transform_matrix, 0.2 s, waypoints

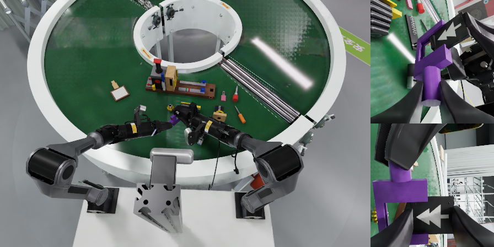R 308 -4 165, 52 83 -18, 19 10 98, 41. L 260 41 140, 36 -87 -33, -28 -44 85, 18. Camera -145 -39 921, 47 1 -88, 4 -100 1
right matrix: -0.831 0.191 0.522 0.308 0.545 0.096 0.833 -0.004 0.109 0.977 -0.184 0.165; gripper: 0.041
left matrix: 0.892 -0.280 0.356 0.260 0.210 -0.440 -0.873 0.041 0.401 0.853 -0.334 0.140; gripper: 0.018

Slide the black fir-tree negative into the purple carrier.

right matrix: -0.829 0.208 0.519 0.306 0.547 0.117 0.829 -0.005 0.111 0.971 -0.211 0.156; gripper: 0.000
left matrix: 0.891 -0.278 0.359 0.261 0.216 -0.436 -0.874 0.041 0.399 0.856 -0.328 0.142; gripper: 0.000
